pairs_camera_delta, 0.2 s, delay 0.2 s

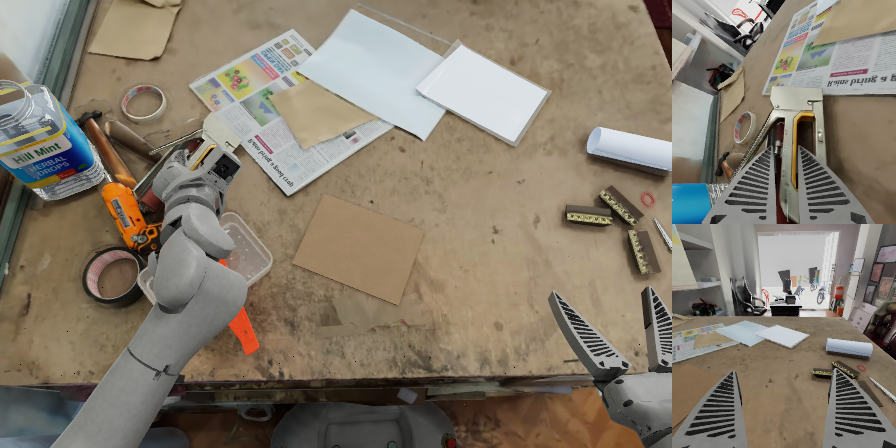R 360 100 602, -6 -72 69, 100 -4 4, 119. L -270 -112 817, -30 -43 85, 66 55 51, 28. Camera 762, 3 -40 -92

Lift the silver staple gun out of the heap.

L: position x=+18 y=-27 z=-51 rotation rx=+0.7 ry=-0.3 rz=+0.3 grip=-28
